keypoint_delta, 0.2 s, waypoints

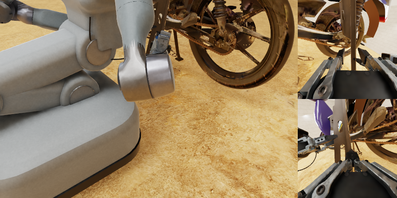R 61 411 1039, 11 5 99, 96 24 -12, 2. L 24 365 1082, 100 -2 5, 3 -42 -91, 41. Camera 767, 0 59 81, 100 0 0

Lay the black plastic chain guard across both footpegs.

R500501500504500499495498500 L506501499501504506499500498
